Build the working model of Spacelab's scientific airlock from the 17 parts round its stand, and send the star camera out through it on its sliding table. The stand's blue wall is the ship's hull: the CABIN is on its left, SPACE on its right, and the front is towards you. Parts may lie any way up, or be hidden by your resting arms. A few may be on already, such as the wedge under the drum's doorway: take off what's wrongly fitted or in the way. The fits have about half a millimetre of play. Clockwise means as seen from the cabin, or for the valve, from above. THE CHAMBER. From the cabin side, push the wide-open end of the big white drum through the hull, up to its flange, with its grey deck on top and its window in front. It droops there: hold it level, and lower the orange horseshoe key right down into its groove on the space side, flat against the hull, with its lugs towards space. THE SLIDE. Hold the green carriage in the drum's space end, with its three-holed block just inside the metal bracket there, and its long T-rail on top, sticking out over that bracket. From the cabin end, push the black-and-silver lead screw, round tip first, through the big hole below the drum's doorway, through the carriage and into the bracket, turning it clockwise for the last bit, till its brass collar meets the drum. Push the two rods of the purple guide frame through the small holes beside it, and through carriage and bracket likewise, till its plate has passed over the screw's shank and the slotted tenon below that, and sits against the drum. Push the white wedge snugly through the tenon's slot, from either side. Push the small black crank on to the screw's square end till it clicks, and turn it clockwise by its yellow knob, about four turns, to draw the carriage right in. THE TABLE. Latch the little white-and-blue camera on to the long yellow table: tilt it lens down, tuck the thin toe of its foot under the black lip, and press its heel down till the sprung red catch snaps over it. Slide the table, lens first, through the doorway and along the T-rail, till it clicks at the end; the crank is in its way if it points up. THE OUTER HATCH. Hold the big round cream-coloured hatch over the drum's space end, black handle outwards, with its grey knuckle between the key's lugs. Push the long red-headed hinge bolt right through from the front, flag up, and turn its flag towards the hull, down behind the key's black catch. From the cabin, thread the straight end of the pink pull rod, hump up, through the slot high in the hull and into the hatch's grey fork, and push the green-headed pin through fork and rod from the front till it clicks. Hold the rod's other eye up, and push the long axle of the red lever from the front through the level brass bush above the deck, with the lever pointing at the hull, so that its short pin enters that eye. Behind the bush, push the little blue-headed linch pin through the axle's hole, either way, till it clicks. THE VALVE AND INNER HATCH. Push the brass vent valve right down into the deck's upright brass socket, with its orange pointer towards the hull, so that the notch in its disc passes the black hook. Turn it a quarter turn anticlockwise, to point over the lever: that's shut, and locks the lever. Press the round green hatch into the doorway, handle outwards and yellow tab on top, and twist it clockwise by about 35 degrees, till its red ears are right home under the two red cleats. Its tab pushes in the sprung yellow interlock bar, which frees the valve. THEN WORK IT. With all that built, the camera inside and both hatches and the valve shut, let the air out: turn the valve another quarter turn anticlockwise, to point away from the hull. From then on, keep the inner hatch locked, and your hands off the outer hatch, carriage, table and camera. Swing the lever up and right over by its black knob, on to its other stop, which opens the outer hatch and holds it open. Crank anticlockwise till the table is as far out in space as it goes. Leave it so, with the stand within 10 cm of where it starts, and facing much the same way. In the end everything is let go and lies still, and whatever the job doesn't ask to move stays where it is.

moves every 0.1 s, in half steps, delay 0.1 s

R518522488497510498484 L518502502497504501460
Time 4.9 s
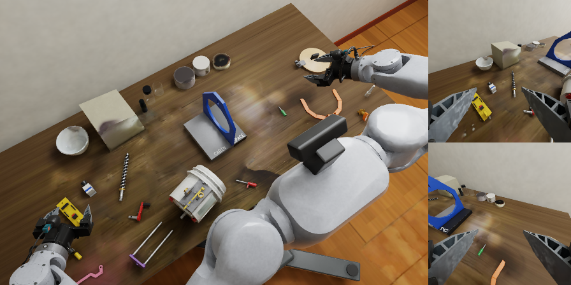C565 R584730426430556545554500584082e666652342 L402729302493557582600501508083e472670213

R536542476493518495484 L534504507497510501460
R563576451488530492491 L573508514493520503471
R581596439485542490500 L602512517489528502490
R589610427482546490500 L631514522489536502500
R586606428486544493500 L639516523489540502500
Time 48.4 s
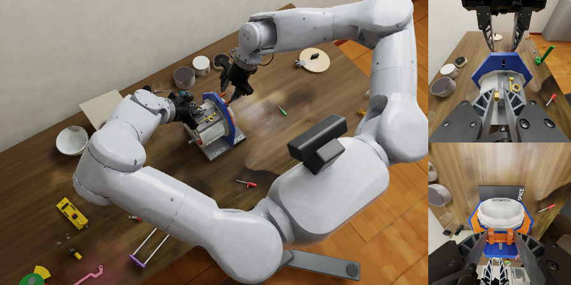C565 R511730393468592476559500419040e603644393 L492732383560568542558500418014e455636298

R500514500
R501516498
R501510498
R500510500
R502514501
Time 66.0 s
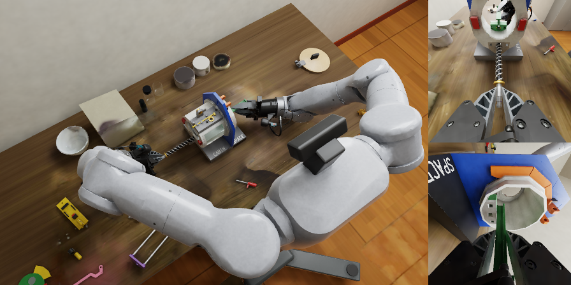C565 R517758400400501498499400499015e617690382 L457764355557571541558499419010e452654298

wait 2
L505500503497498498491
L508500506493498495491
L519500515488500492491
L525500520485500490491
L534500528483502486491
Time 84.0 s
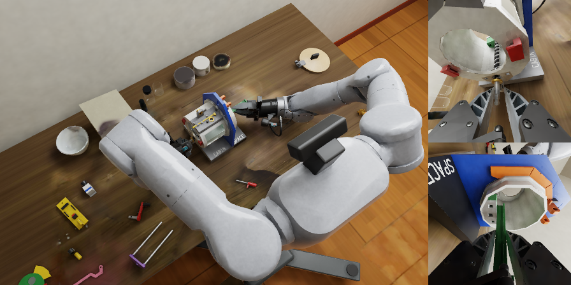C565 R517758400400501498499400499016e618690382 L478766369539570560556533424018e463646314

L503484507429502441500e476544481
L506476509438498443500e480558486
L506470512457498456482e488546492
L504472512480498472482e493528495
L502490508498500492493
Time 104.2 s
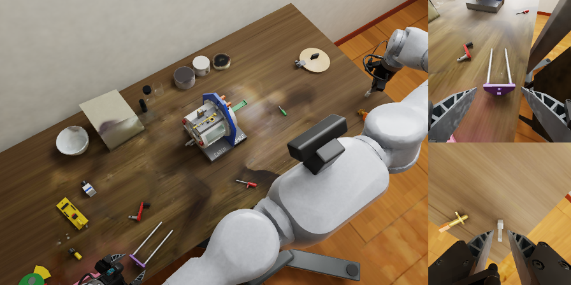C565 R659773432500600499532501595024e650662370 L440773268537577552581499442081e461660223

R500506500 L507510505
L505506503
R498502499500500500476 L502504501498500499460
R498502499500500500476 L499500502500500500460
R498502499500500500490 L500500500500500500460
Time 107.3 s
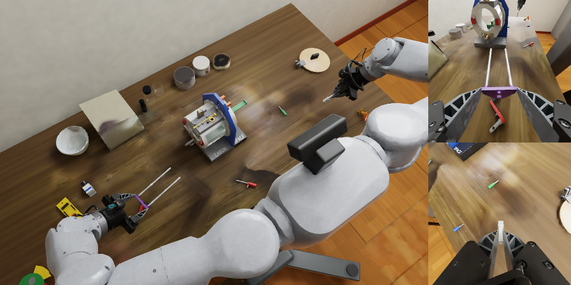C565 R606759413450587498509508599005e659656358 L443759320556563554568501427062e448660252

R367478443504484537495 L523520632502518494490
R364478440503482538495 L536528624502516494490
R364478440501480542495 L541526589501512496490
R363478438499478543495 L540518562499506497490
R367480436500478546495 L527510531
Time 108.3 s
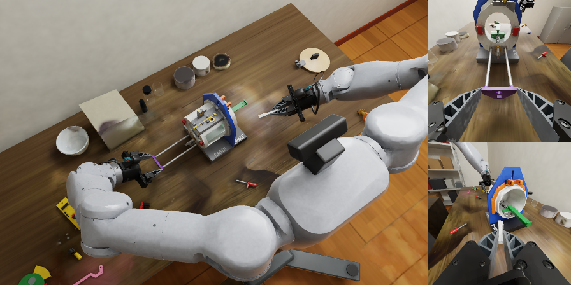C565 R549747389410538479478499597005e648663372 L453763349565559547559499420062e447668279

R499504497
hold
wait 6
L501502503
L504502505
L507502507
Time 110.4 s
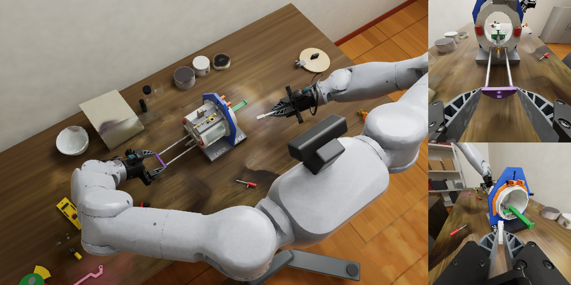C565 R549748389410538479478500597005e647664373 L456764351565560547560499420062e447668280

L508498506
L505498506
hold
hold
hold
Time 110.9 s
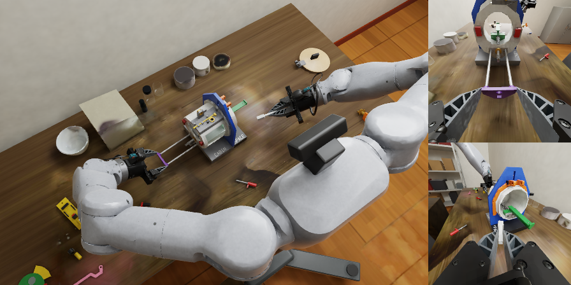C565 R549748389410538479478500597005e647664373 L457764352565559547559498420062e447667281

hold
L505500503
L510500507
L522500517
L530498523
L538498529
L539498532
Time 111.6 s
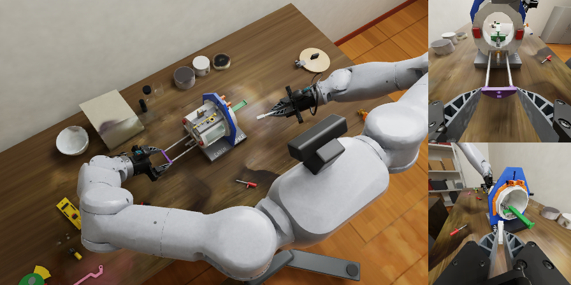C565 R549748389410538479478500597005e647664373 L462764356565560547560498420062e447667282

L541496533
L544494535
L554490542
L565486550505504496490
L500500500500500500490
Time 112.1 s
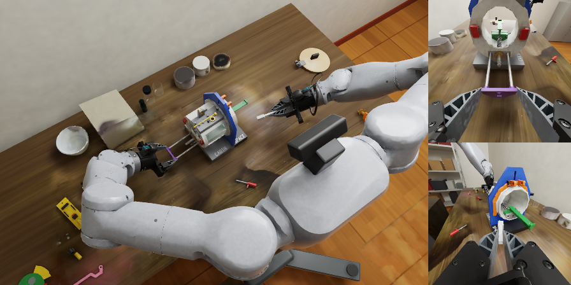C565 R549748389410538479478500597005e647664373 L464766359562564546561498421062e447666283

L500500500500500500490
L495502494
L498502496
L498502496
L498502496
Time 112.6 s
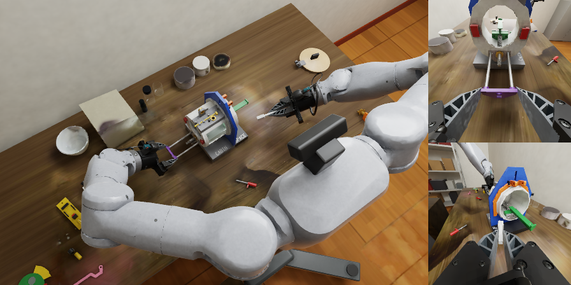C565 R549748389410538479478500597005e647664373 L465766359562563546561498421062e447665284

L498498496497502505490
L496492495493502507490
L496492495494502505490
L500498500
L504500501
L509500504
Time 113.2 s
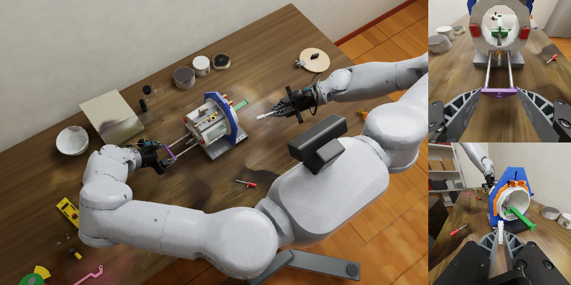C565 R549748389410538479478500597005e647664373 L464765359560567544560498420062e447663284

L511500505
L511500505
L513500506
L514500507
L514500507
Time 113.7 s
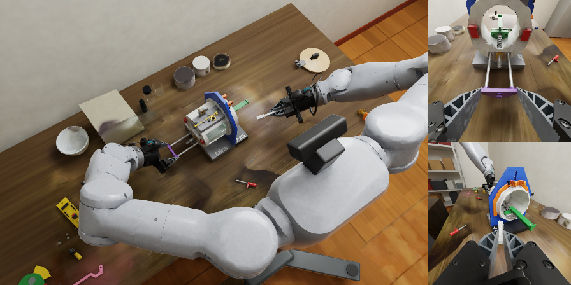C565 R549748389410538479478500597005e647664373 L466765360560567544561498420062e447663284

L514500507
L518498510
L500500500500500500490
L500500500
hold
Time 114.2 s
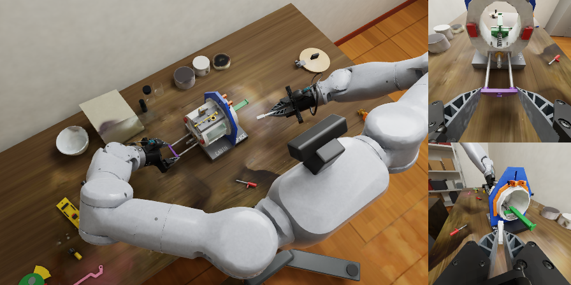C565 R549748389410538479478500597005e647664373 L466765361559568543561498420062e447662285

hold
hold
L502494501498500503490
L501490498495500507490
L501490498497502505490
L500494500
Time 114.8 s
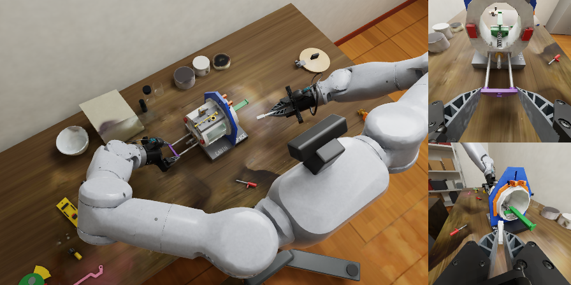C565 R549748389410538479478500597005e647664373 L467764361557570542560498420062e447661285

L502498501
L505500503
L507500505
L511500505
L511500505
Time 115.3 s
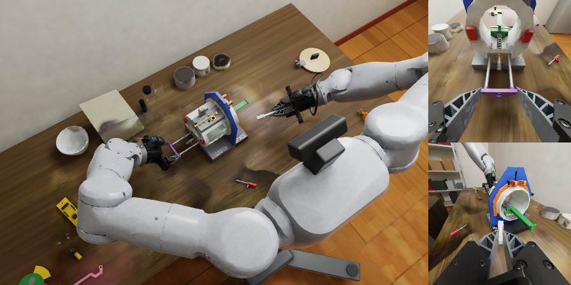C565 R549748389410538479478500597005e647664373 L468764361557571541560498420062e447660285

L509500504
L508500506
L512500508
L510500507
L509500504
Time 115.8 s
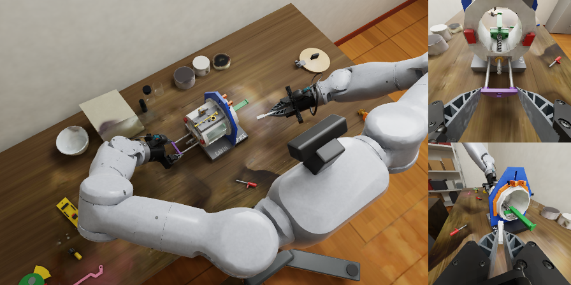C565 R549748389410538480478500597005e647664373 L470764363557571541560498420062e447660286

L511500505
L510500507
L510500507
L510500507
L509500504
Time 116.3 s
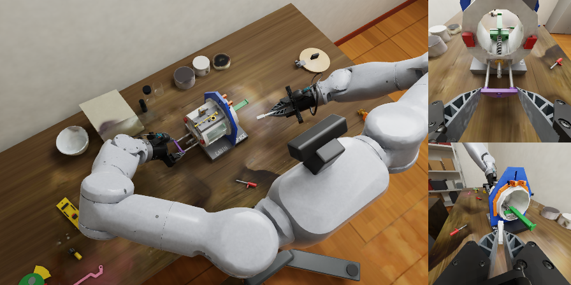C565 R549748389410538480478500597005e647664373 L472764365557571541560498420062e448660287

L509500504
L510500507
L510500507
L508500506
L508500506
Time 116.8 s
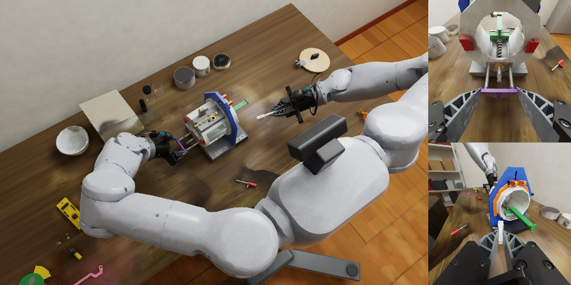C565 R549748389410538480478500597005e647664373 L473764366557571541560498420062e448660288

L508500506
L508500503
L504500501
hold
hold
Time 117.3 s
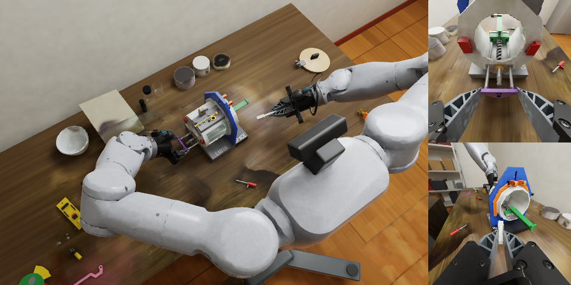C565 R549748389410538480478500597005e647664373 L475764367557571541560498420062e448661289

hold
L507502505
L510502507504498498490
L513502509
L510502507
L510500507
L512500508
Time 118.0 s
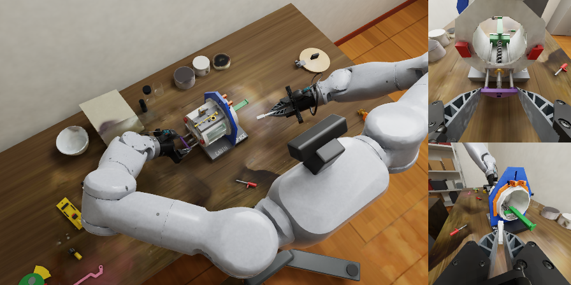C565 R549748389410538480478500597005e647664373 L477764368558570543561499420062e448661289

L512500508
L510500507
L510500507
L510500507
L510500507
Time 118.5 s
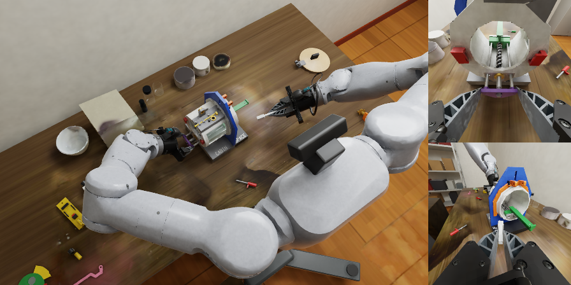C565 R549748389410538480478500597005e647664373 L480764370558570543561499420062e449661291

L510498507
L510498507
L512500508
L512500508
L512500508
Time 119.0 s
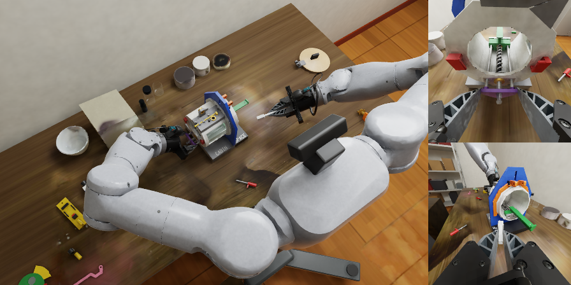C565 R549748389410538480478500597005e647664373 L482764372558570543561499420062e449661292

L512500508
L513498509
L513498509
L513500509
L508498506
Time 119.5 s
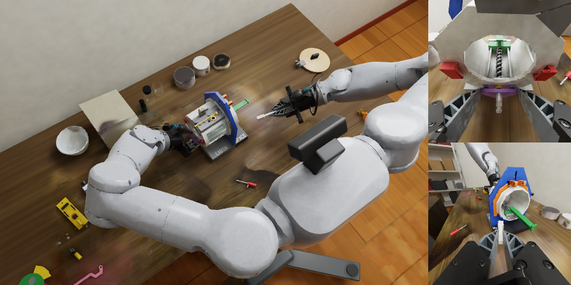C565 R549748389410538480478500597005e647664373 L484764374558570543561499420062e450662293

L505498503
L505498503
L505498503
L505498503
L505498503
L505498503
L505498503
L505498503
L505498503
L503498502
L502500501
L502500501500500500514
L502500501500500500506
hold
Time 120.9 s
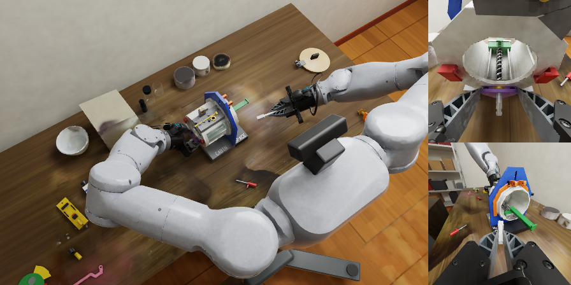C565 R549748389410538480478500597005e647664373 L485764374558570543561499420070e450662293

hold
hold
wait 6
R489500480511486505495 L497496498
R476500461523474509495 L493492495
R455500431542458517495 L485482490
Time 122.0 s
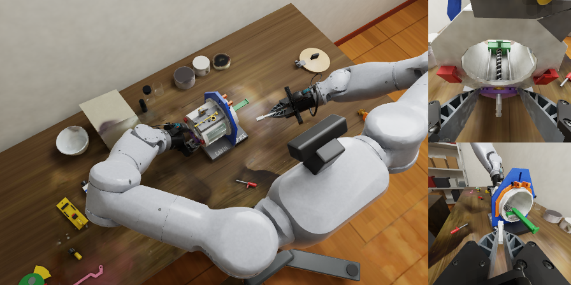C565 R547748385411538475469490595005e645665375 L485763374558570543561499421068e449661292

R441496409553444525495 L479476485
R434494399553440532495 L479468471499498494467
R434494401553440536495 L486464457496498488467
R435496397551440540495 L513466431492498473480
R435494397547442544495 L540468413490498462500
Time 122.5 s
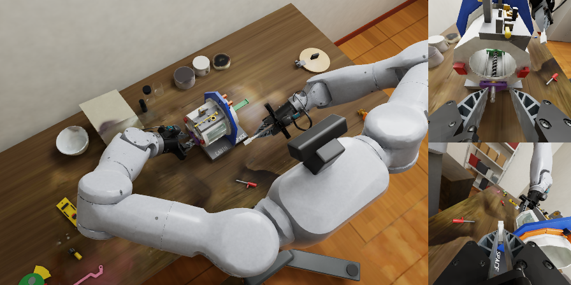C565 R532748362421534448440436549005e636670381 L483755365565564541561490421035e447659284

R448496416534456535495 L571478403487496455500
R463498438522468527495 L593482404485494451500
R480500469513484513495 L605480417486492449500
R492500490 L603478435488488453500
L578482457491492467500
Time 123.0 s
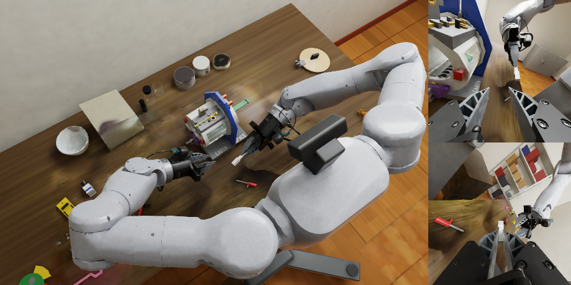C565 R524747349429530436447418520005e627676384 L506749344584536541554457428035e445662273

L551488475495494479500
L523492491500496490500
L506498495
hold
hold
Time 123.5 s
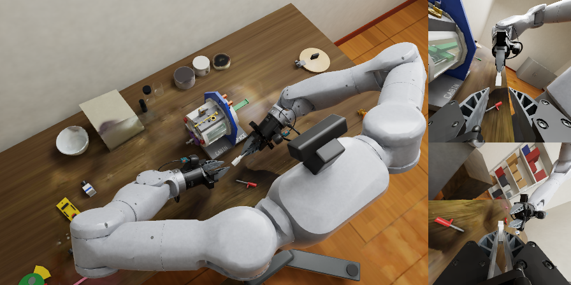C565 R524747349429530436447418520005e627676384 L513748341586529542551450430035e446665271

L499500502
L502500501
L507502505500502500500
L513504506
L516506509503504499500
L517508507
L519508508503504499500
L519508508
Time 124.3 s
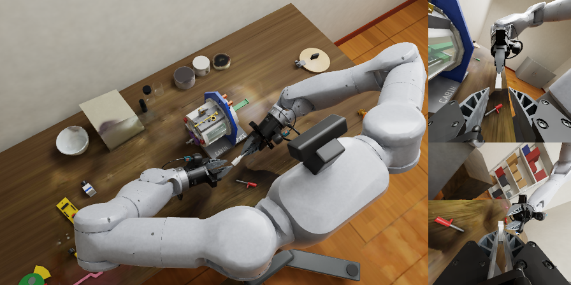C565 R524747349429530436447418520005e627676384 L517749342587528540549451428035e446667274

L516508509
L515506506501504498500
L511504505
L507502505
L503502502500500500465
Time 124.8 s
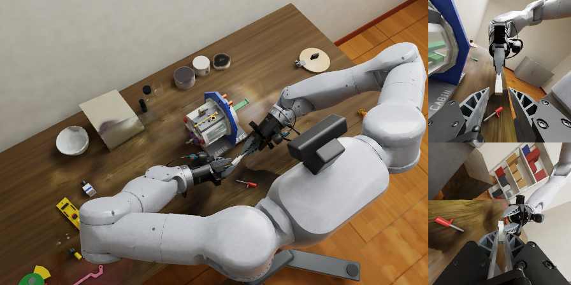C565 R524747349429530436447418520005e627676384 L520750344588527539548451427035e447669277

L502500501502500501465
L500500500502500501480
L501500498500500500488
L501500498500500500488
L501500498500500500488
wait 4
R500500500500500500514
R500500500500500500512
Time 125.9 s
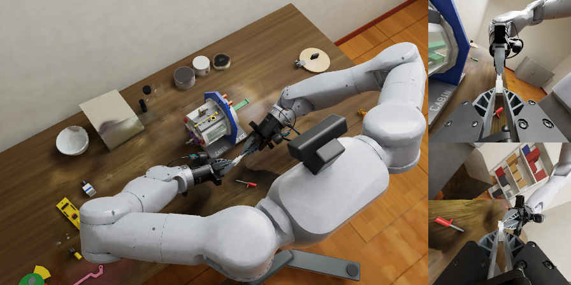C565 R524747349429530436447418520008e627676384 L520750344588527539548451427012e447669277

R500500500500500500508
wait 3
R503498502
R507496507
R519492515
R523488523
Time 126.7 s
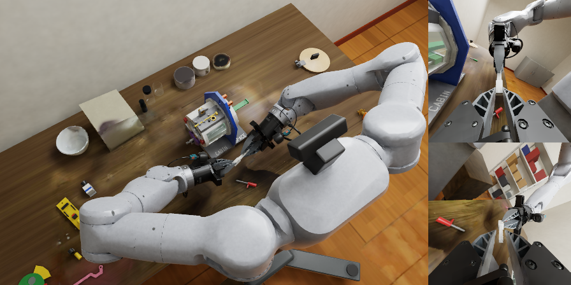C565 R526747350430530435446418521016e629675384 L520750344588527539548451427012e447669277

R527488528
R527488528
R520492524
R512494518
R506496509
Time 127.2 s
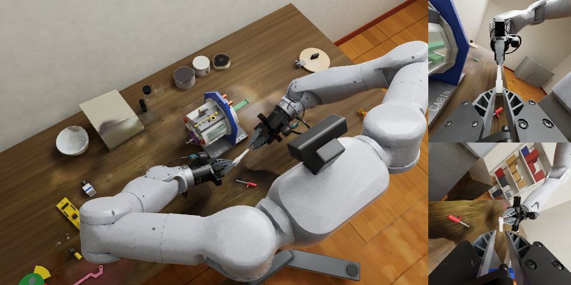C565 R531744355430530436446418521016e632673382 L520750344588527539548451427012e447669276

R502498504
hold
hold
R509498523492510490500 L481514499500484507490
R517496543483520479500 L463526497498466513490
R533496579469536464500 L435538499493440517490
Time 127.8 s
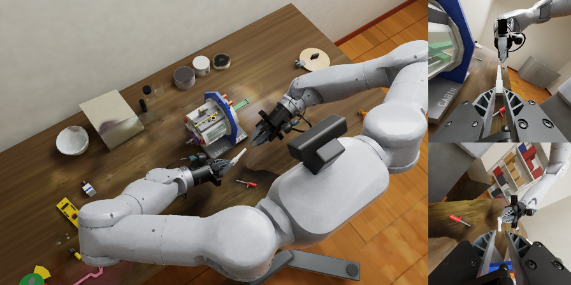C565 R533744359427531439442424530016e635670382 L516754344581532549559454434012e446669272

R545492604457548453500 L414548512489422519490
R552492618454554451500 L431550506484418523490
R552490626452558453500 L454546503483418525490
R553490624449562458500 L482530505485430521490
R532494573473536479500 L500518500487454515490
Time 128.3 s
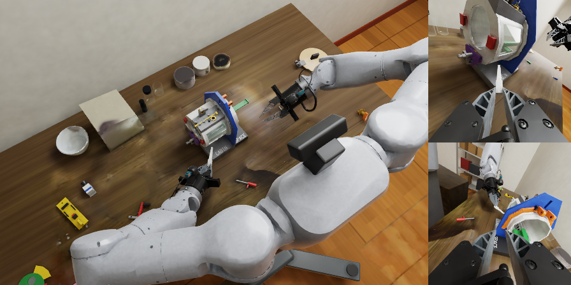C565 R544741387417541462450475583016e641663378 L496767348518554582596471498012e447671262

R531496568473534479500 L507512507488460514490
R520498545477524484500 L500512507491466513490
R521496544485520490500 L504506519489456519490
R519496542479524488500 L480510532483434532490
R515498532486518493500 L497502539489448524490e548578603
